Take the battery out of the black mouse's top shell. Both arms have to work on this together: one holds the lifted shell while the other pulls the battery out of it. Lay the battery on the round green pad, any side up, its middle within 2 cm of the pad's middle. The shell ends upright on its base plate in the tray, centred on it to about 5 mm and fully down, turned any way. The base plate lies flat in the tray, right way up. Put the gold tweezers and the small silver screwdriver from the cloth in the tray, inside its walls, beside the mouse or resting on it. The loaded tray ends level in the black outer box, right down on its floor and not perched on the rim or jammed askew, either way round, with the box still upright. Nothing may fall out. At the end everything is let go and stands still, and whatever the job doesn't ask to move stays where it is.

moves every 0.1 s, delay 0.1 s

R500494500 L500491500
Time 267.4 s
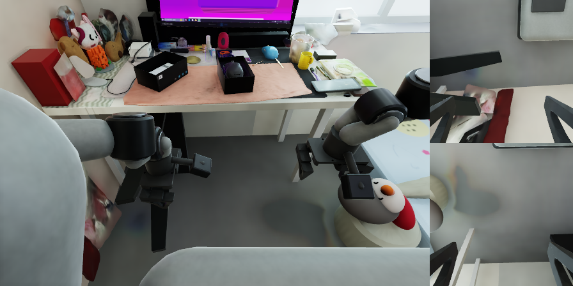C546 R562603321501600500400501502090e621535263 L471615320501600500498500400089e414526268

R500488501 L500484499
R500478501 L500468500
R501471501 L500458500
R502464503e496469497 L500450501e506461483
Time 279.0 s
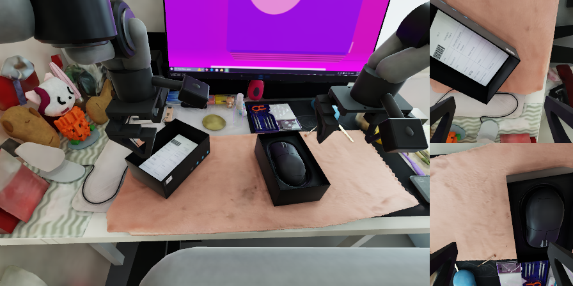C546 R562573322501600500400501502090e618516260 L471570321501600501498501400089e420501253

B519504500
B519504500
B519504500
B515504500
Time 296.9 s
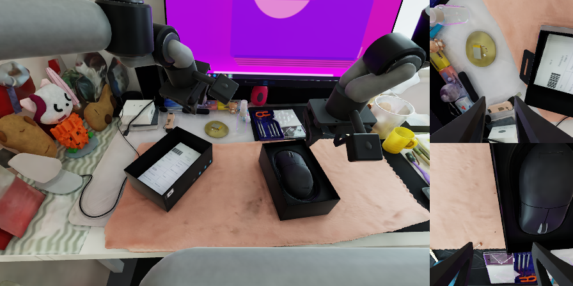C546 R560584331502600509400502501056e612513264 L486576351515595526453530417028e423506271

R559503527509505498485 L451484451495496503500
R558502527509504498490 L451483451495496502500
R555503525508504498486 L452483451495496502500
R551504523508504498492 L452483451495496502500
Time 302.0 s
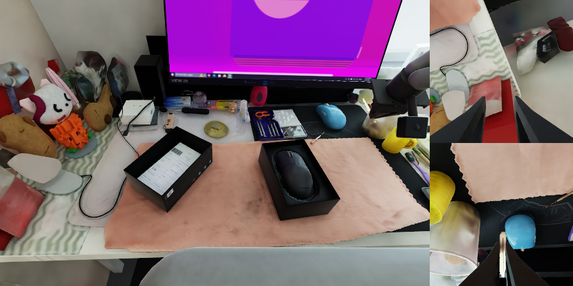C546 R600586356507594532401503512006e615517263 L421558283500600501465501406028e434508195

R500500500500500500495
R500500500
hold
hold
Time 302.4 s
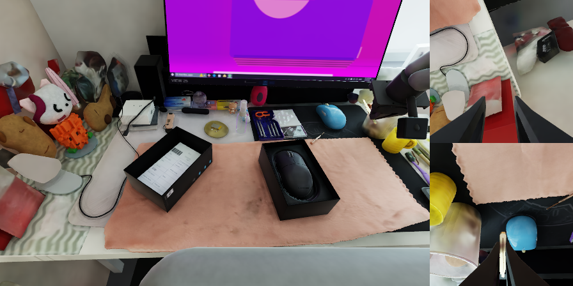C546 R601586356508594532401504512006e615517263 L421558283500600501465501406028e434508195

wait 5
R494500494
R488501488500498499495
R477502476499496499495
R471499470500495499495
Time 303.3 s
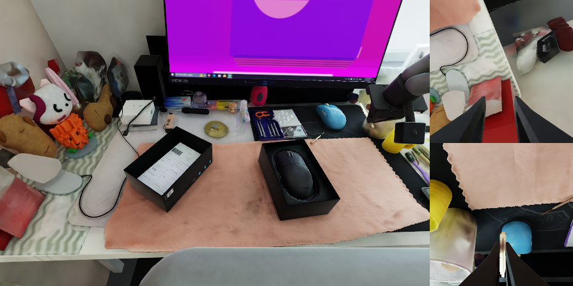C546 R597588352507595532401504510006e615516261 L421558283500600501465501406028e434508195

R464497463500494498495
R462498459500494497495
R458499456500494498495
R459499457500494498495
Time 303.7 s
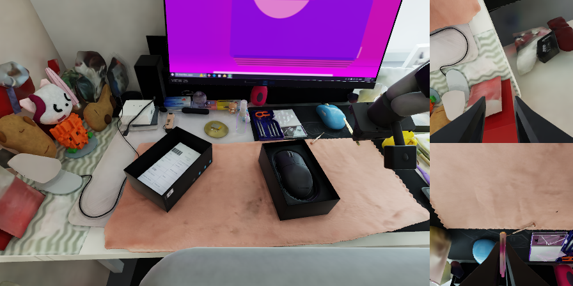C546 R583589339506595532400506502006e615511254 L421558283500600501465501406028e434508195

R461498459500494498495
R462499461500494498495
R469499468501495498495
R474499473501496498495
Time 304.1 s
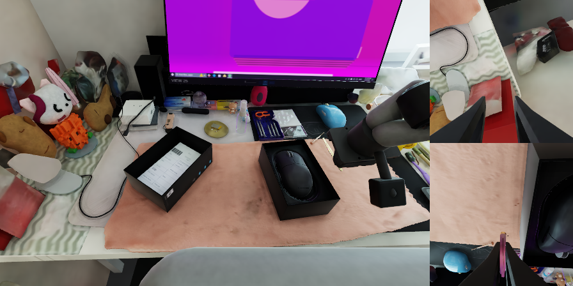C546 R563589320504595531401507491006e614508247 L421558283500600501465501406028e434508195

R485503483501497498495
R488505493502497499495
R494510500
R498514499
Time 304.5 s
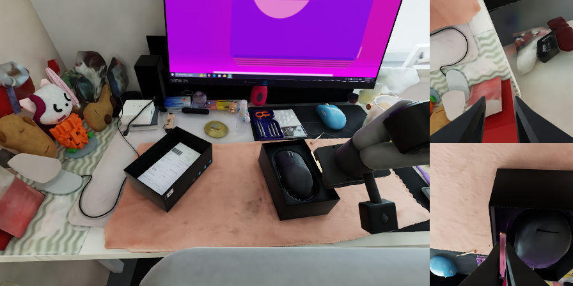C546 R556592313504595532401508487006e613507245 L421558283500600501465501406028e434508195

R501509501501501499514
R500505498499501500507
hold
hold
